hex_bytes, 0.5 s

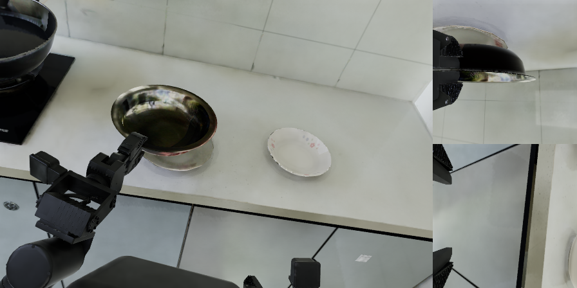R 277 770 366, -3 61 79, 100 -4 7, 82. L -64 590 560, 35 21 91, 10 -98 19, 5. Camera 703, 13 70 70, 98 -19 0

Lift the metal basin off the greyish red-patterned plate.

7F97FE8028047FF802000AA97B770F800912841FFF
